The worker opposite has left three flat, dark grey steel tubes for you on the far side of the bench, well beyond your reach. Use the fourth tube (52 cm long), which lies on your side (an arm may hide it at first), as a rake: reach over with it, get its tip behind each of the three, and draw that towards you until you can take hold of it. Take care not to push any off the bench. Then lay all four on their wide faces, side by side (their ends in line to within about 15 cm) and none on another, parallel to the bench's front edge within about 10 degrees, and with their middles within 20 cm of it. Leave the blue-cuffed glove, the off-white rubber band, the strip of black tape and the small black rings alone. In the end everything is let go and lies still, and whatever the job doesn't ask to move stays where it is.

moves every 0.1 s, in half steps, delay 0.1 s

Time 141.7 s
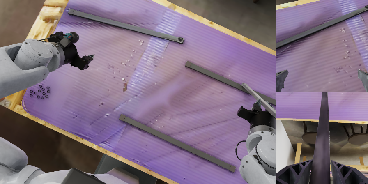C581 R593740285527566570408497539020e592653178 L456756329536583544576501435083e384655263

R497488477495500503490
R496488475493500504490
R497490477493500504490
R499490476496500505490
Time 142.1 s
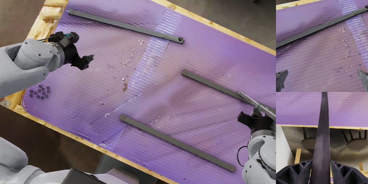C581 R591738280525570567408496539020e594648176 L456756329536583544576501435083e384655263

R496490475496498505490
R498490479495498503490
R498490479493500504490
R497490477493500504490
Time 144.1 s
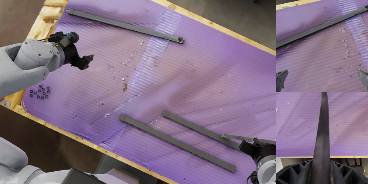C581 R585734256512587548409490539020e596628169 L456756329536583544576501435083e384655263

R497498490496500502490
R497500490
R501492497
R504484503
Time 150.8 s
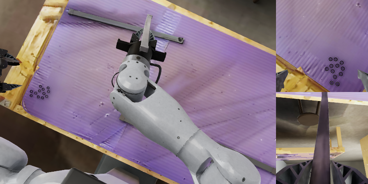C581 R503736338516552584403491524020e546682231 L399771310548587510520500402083e381648266

R407514508497492499490e432494524
R444506505e457496513
R476502501e482498505
R493500499
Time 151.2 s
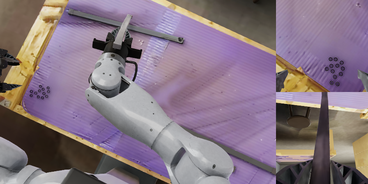C581 R488738340513553584402492520020e534681236 L399771310548587510520500402083e381648266

hold
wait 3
R499510498
R499520498
R500526500
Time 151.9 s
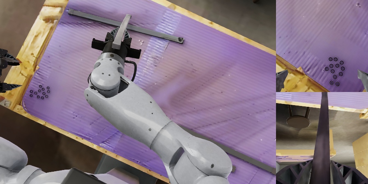C581 R488739340513553584402491520020e533681236 L399771310548587510520500402083e381648266

R500526500
R497520499
R497516499
R497506495
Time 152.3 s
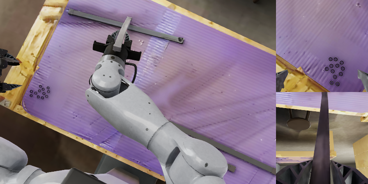C581 R488744340513553584402491520020e532681236 L399771310548587510520500402083e381648266

R498498488497498499490
R495492482494500501490
R493492479490504503490
R493494486495502503490
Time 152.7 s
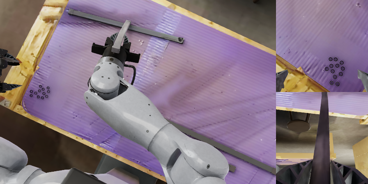C581 R487743337513556582403492521020e532682235 L399771310548587510520500402083e381648266

R491496487495502503490
R493496483492506502490
R491496482493506504490
R487496484493504504490
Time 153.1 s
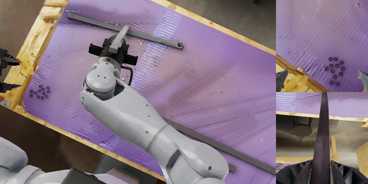C581 R486741335515559579403491524020e532682235 L399771310548587510520500402083e381648266

R490496485495504503490
R488496486495504503490
R489498488495502503490
R489498488495502503490
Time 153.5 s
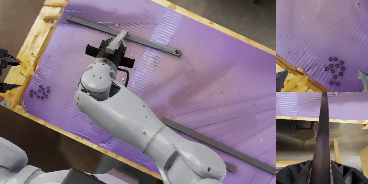C581 R484740332516562577404491528020e531682234 L399771310548587510520500402083e381648266

R492498489495504503490
R493498490
R493500490496502502490
R493500490
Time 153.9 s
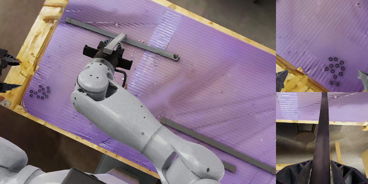C581 R483739331517564575405490530020e530682234 L399771310548587510520500402083e381648266

R493500490495502503490
R494500492
R494500492496502502490
R493500490
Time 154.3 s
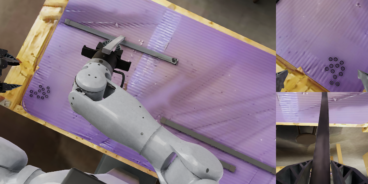C581 R482739329517565574406490532020e529683234 L399771310548587510520500402083e381648266

R493498490496502502490
R493498490495502503490
R493500490495502503490
R494500492
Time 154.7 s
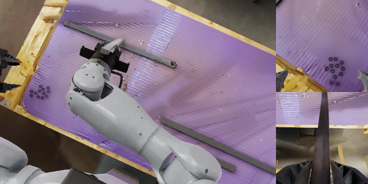C581 R481738328518567572406489533020e528683234 L399771310548587510520500402083e381648266

R495500494
R497502495
R498502496
hold
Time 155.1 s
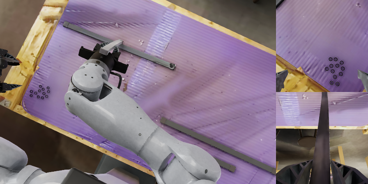C581 R480738327518568571406489534020e528683234 L399771310548587510520500402083e381648266

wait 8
R504500503
R509500504
R504498500496502502490
R497496495496504502490
R489490488496506505490
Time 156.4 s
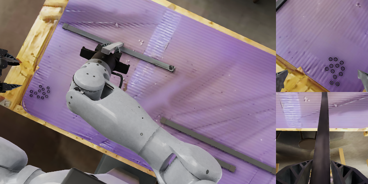C581 R481739327518569570407489535020e528683233 L399771310548587510520500402083e381648266

R484488482494506505490
R483488477490502507490
R485490476490500507490
R491492482493500504490
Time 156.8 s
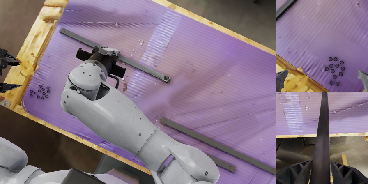C581 R479737322518574565408488538020e527683233 L399771310548587510520500402083e381648266

R492492480493500504490
R490492476489500506490
R493494481492500506490
R493494481494500505490
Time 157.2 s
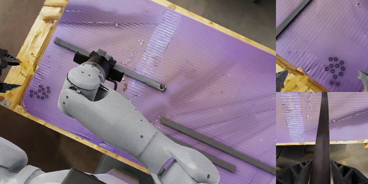C581 R477736318515579560409488539020e527684231 L399771310548587510520500402083e381648266

R492494475491500505490
R492496480491500505490
R493496481491500505490e490508485
R492496480491500505490e488510481
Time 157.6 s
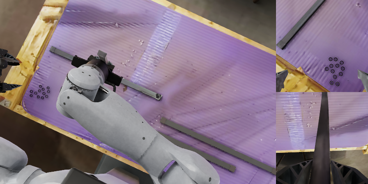C581 R476735314512583555409487540020e527685230 L399771310548587510520500402083e381648266

R490496481494500505490
R489496483494500505490
R491498482494500505490
R494498488495500503490
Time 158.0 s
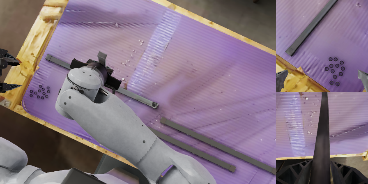C581 R474734310510586550409487540020e526686227 L399771310548587510520500402083e381648266

R498498496e502498504 Le500502500
R498498496498500501490
R497498495496500502490
R498490496
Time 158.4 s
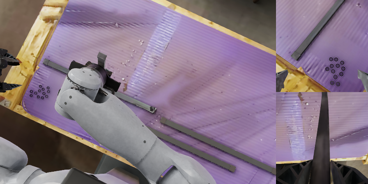C581 R474735308508588548410487541020e526686227 L399771311548587510520500402083e381648266

R500484504
R499474507
R499468507
R500466509
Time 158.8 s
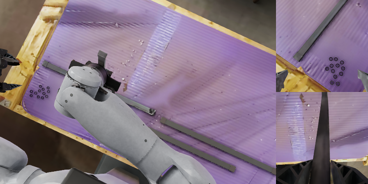C581 R474732307508588546410487541020e526686228 L399771311548587510520500402083e381648266

R500468509
R499478507
R498490505
R500496504
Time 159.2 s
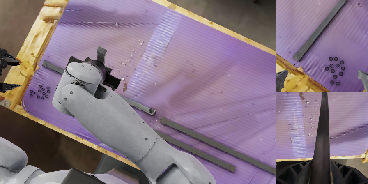C581 R474727308508588546410487541020e526685229 L399771311548587510520500402083e381648266

R500496504
R500496504
R499496503
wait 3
R501502497502502504490e508502498
R501512484499504512490e528506492
R502524465494504523490e553508486
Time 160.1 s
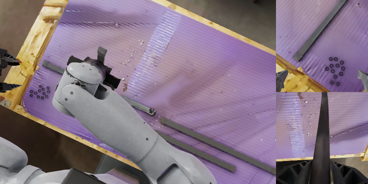C581 R473727308506588547410484542020e528686228 L399771311548587510520500402083e381648266

R510528450491506530490e577508478
R519528433488510533490e593504471
R523524418485514535490e606498465
R531516407482516534490e610488460
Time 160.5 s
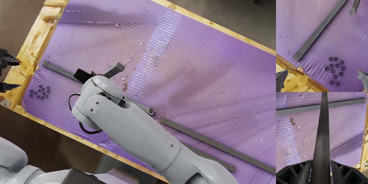C581 R473732296486591540419466549020e542686224 L399771311548587510520500402083e381648266

R533508404481518533490e607482458
R537502406478518527490e597476456
R537498415479516520490e581474460
R530496437485514515490e562476468
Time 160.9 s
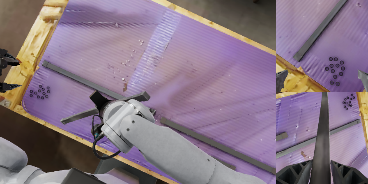C581 R477732277469591529436458564020e561683217 L399771311548587510520500402083e381648266

R520498460490508507490e538484478
R511500483496504502490e518492491
R504500495
hold
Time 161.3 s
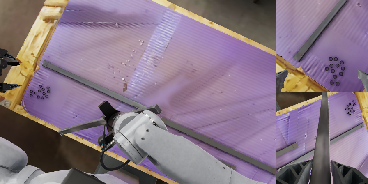C581 R480732270466590525441458569020e568680213 L399771311548587510520500402083e381648266

hold
hold
R501504502e499502498
R506516511495504503490e495506494
R512532523491506505490e488512486
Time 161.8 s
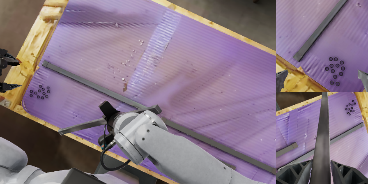C581 R481732270465590525442458570020e568681212 L399771311548587510520500402083e381648266

R519546533489510508490e482518478
R527562531484514513490e476522472
R536578526479518516490e471524466
R542592516474524520490e465526459
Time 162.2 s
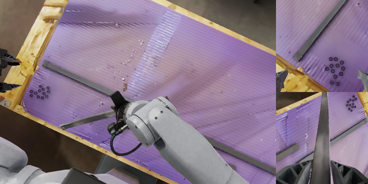C581 R485742277460590520450461577020e564684208 L399771311548587510520500402083e381648266

R547602503473528526490e463524454
R551608480471530531490e460524449
R553612459470534534490e459520447
R548612437469540536490e458518445
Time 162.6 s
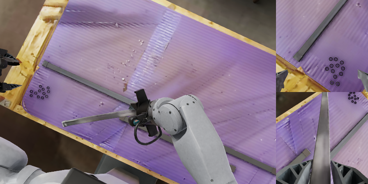C581 R495762277446583513473468591020e557688199 L399771311548587510520500402083e381648266

R543608419469542536490e458514445
R538598404471544535490e458510445
R529584397475546534490e461506446
R523572393480544531490e465502451
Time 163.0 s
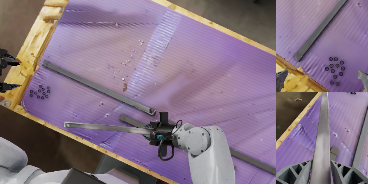C581 R504781262430569518509483598020e549691189 L399771311548587510520500402083e381648266

R519558398482540525490e469500458
R514544409483536520490e474498464
R505530432490528515490e481498472
R502518456493516508490e487498484
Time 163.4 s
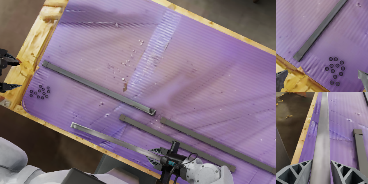C581 R509792244426560531537497593020e544691181 L399771311548587510520500402083e381648266

R499506480497506504490e495500494
R496500497
R496500497
R496500497
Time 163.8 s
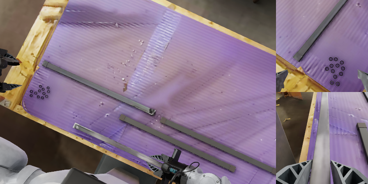C581 R509793241426559533541500591020e542691179 L399771311548587510520500402083e381648266

hold
R496500497
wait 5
R500512500
R500524500
R501528502
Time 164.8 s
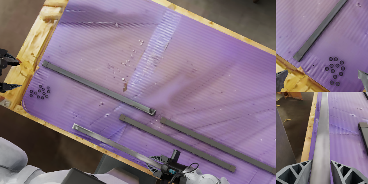C581 R508795240426558534541500591020e542691181 L399771311548587510520500402083e381648266

R503528505
R503522505
R503518505497500495490
R504520503495498491490
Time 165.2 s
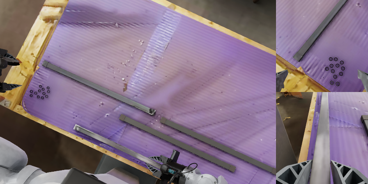C581 R508800240426559533541500591020e542692188 L399771311548587510520500402083e381648266

R504522500494498489490
R504522500494500489490
R504524498496500488490
R504524498496500488490
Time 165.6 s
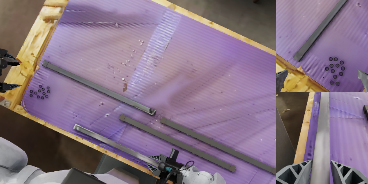C581 R509804240431565531541500591020e542692189 L399771311548587510520500402083e381648266

R504524498494500489490
R504522498494500489490
R504514500497498495490
R504514500497498495490
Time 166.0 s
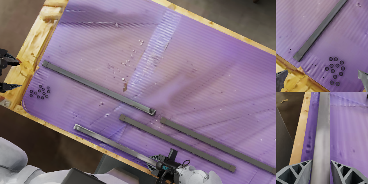C581 R509809240435570530541500591020e541693191 L399771311548587510520500402083e381648266

R504516500495500491490
R502514499496500493490
R502506499498500496514
R502504499499500498509
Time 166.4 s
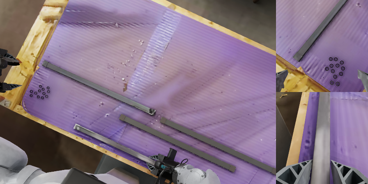C581 R509811240438573528541500591020e540693192 L399771311548587510520500402083e381648266

R503502501499498498506
R504502498
hold
hold
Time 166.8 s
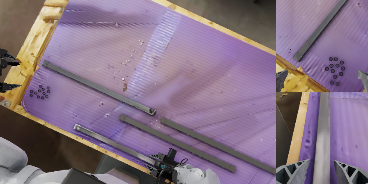C581 R509811240438573528541500591029e540693192 L399771311548587510520500402083e381648266

R502490499
R502476499
R503472496500502500514
R502472495500502500514
R502472495500500500508
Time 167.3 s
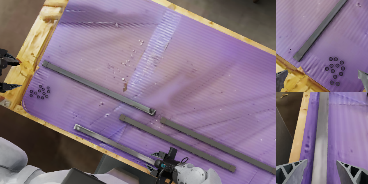C581 R510807240438574527541500591037e540692186 L399771311548587510520500402083e381648266

R502482495
R503496496
hold
hold
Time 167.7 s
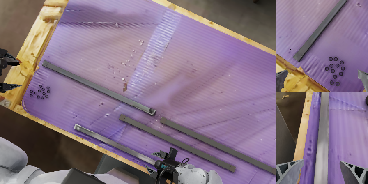C581 R510804240438574527540500591041e540691181 L399771311548587510520500402083e381648266

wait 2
R507502505499500498500e504500503
R521504518495500491500e515500510
R539508536493498481500e526500520
R555508550491496473500e536498531
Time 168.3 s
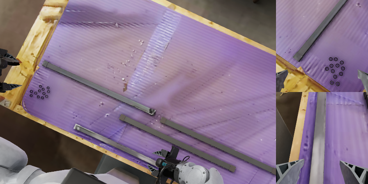C581 R512805242442577525541501591041e542691183 L399771311548587510520500402083e381648266

R571504558488498468500e544496536
R576500555487498466500e547492539
R576496546487498466500e546490537
R570492535489500470500e542488532
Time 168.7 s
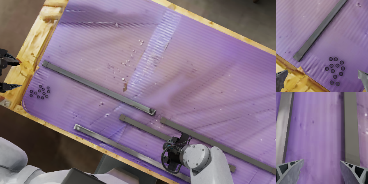C581 R526806251461591516541501591041e550690189 L399771311548587510520500402083e381648266

R557490527492500477500e534490523
R537494515496500484500e521492514
R517496507499500494500e510496506
R504500500
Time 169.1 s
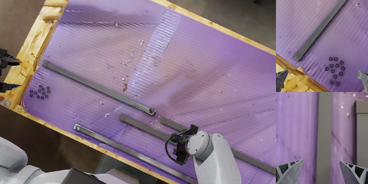C581 R536805256475596512542500591041e556689193 L399771311548587510520500402083e381648266

R502500499
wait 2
R500510500
R499520503
R497516504
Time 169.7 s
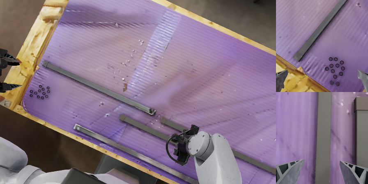C581 R536806256475596512542500591041e556689194 L399771311548587510520500402083e381648266

R497514504
R499518503
R498516501
R498512501
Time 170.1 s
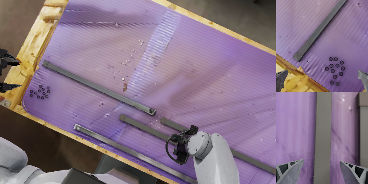C581 R536810256475596512542500591041e554690197 L399771311548587510520500402083e381648266

R498512501
R498506501499498498460
R499502503500498500460
R499500503500500500473
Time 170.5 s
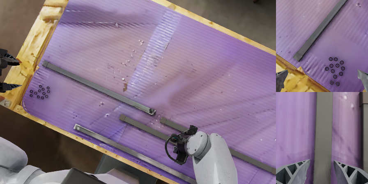C581 R536812256475596511542500591024e553690199 L399771311548587510520500402083e381648266

R498500501500500500481
R498500501500500500481
R498500501500500500481
R498492501
R498484501
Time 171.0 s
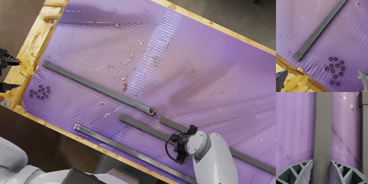C581 R536811256475596511542500591020e553690199 L399771311548587510520500402083e381648266

R502476499
R503472496
R504470498
R503476496
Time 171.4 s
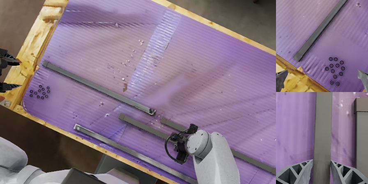C581 R536806256475596511542500591020e555689195 L399771311548587510520500402083e381648266

R504488498
R501496497
hold
hold
